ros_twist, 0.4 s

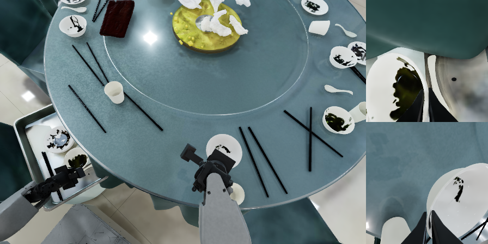R 612 -251 96, 43 0 -90, 90 1 43, 6. L 330 251 -266, 62 7 -78, -45 -78 -43, 6. Camera 421 -213 737, 36 19 -91, 57 -82 5

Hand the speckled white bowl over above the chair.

right_twist: {linear: {x: -0.073, y: 0.150, z: 0.031}, angular: {x: -0.22, y: 0.10, z: 0.78}}
right_gripper: {position: 0.000}
left_twist: {linear: {x: -0.001, y: 0.001, z: 0.014}, angular: {x: 0.00, y: 0.00, z: 0.00}}
left_gripper: {position: 0.024}
